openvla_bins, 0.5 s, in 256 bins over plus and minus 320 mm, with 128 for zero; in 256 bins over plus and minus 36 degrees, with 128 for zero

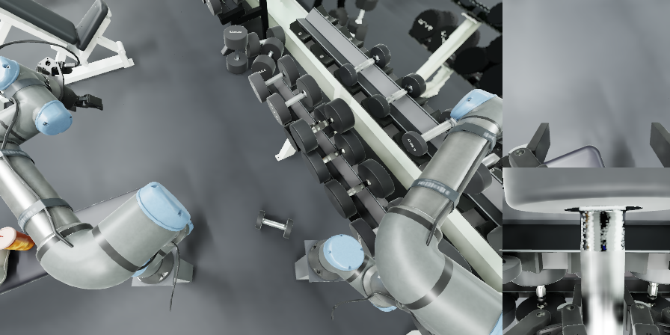R 730 -16 755, 19 38 91, 47 78 -42, 33. L -568 -208 848, -1 1 100, 100 -6 1, 87. Camera 1574, 0 -47 -88

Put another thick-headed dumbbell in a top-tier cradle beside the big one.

150 138 149 135 138 124 0 128 128 128 128 128 128 255
